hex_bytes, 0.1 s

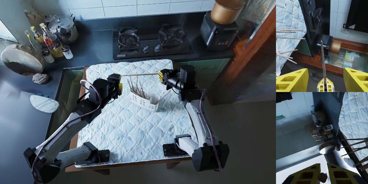R 104 621 529, -60 30 75, 3 94 -35, 7. L -110 602 471, 39 29 88, -2 -95 32, 44. Camera 958, -2 83 55, 100 3 0

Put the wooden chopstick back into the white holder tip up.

8038027FD800800800FFF8047FF80480780680388E
